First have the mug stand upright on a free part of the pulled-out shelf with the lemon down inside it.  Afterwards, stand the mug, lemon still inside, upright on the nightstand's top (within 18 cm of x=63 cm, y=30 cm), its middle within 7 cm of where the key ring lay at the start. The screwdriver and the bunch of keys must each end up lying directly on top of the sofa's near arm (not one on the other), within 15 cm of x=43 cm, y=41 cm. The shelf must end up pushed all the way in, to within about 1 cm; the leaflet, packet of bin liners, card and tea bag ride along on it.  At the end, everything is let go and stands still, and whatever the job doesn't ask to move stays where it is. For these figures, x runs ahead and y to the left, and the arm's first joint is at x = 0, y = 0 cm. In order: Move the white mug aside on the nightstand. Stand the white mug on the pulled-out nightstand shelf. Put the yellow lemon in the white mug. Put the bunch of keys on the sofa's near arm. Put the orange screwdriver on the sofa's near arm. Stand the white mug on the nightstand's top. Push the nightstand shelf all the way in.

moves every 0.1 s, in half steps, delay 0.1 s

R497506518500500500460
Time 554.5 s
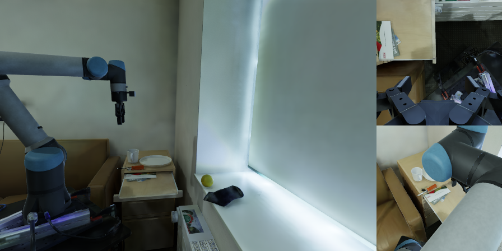C508 R416535488504600502520501402085

R492514535500500500460
R484528572498500500460
R480538598498500502460
R474548623496500501474
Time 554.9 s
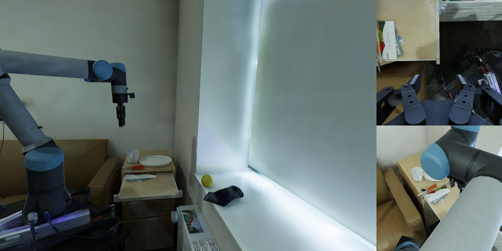C508 R414538496504600502520501402051

R473550629498500502486
R470552635
R472552635498500502500
R470552635
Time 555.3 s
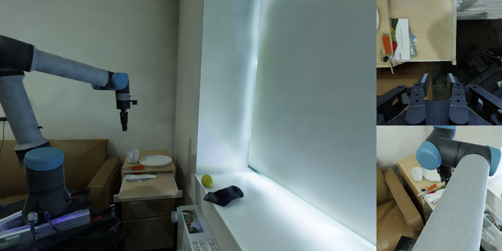C508 R409547520503600500520500402031

R472552635496498501500
R470552633
R472554635496500499500
R470554633
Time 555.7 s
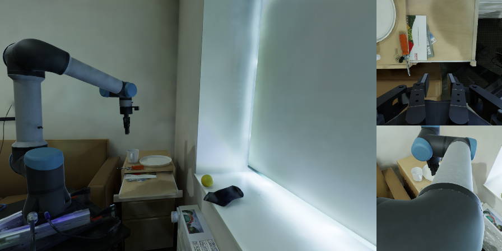C508 R404556545503600499521498402031

R472554635496500501500
R472552633
R472554635
R470554633496500499500
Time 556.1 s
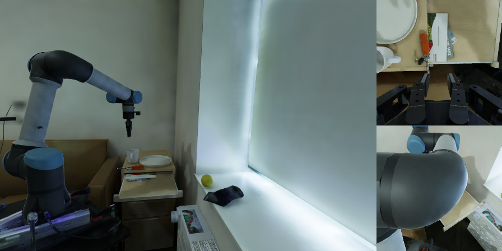C508 R400565570503600497521497402031

R470554635
R470554633496500501500
R470554633
R470556633496498501500
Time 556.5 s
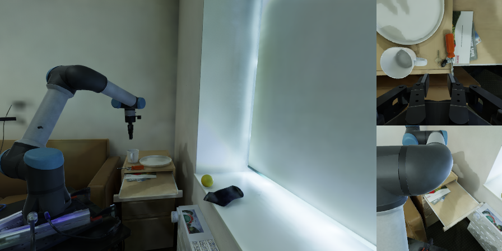C508 R395574594503600496521495402031

R468556633
R472554623496500501500
R473550615
R480538584
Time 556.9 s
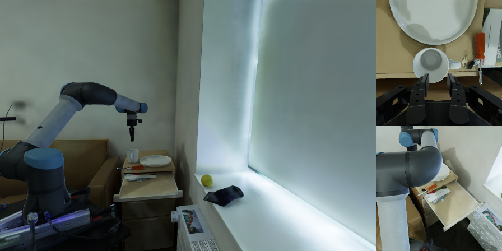C508 R390583618502600494521494403031

R482528558496498501500
R490516525
R494510511
R496506497
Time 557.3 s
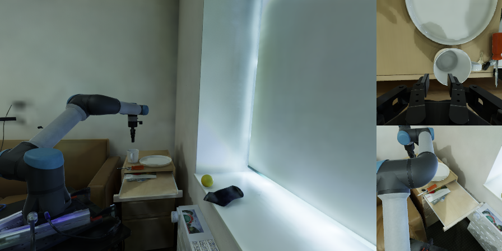C508 R388587629502600493522492403031

R496506497
R496506497
R498504498
R498504498
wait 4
R502518502
R501534504
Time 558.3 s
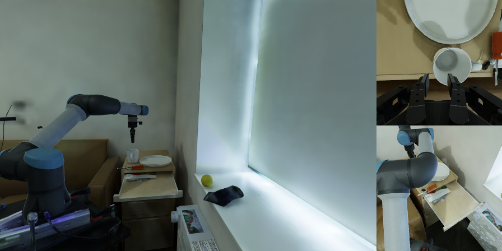C508 R387588628501600492522492403031

R501566506
R501584506502502498500
R501582506
R501566504
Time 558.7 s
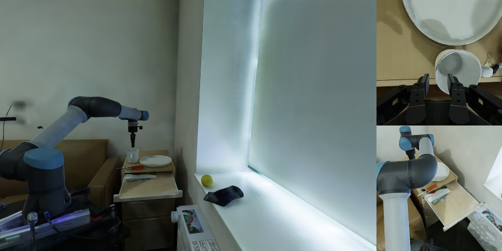C508 R387597629501600492522492403031

R502540502
R502526500
R502510500
R502506500
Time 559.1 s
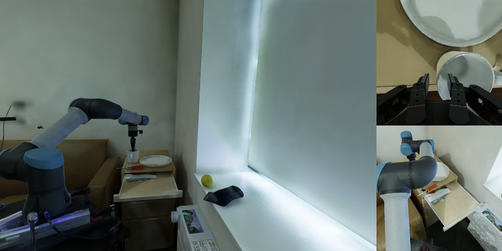C508 R387606630502600493521493403031

hold
hold
R500500500500500500469
R500498500500500500469
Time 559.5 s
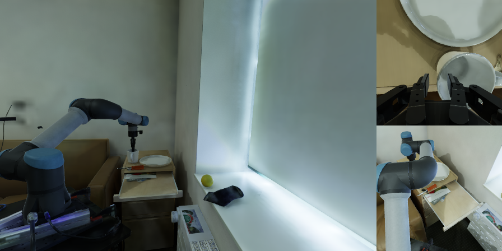C508 R387607630502600493521493403031

R500498500500500500470
R500498500500500500484
R500498500500500500494
R500498500500500500494
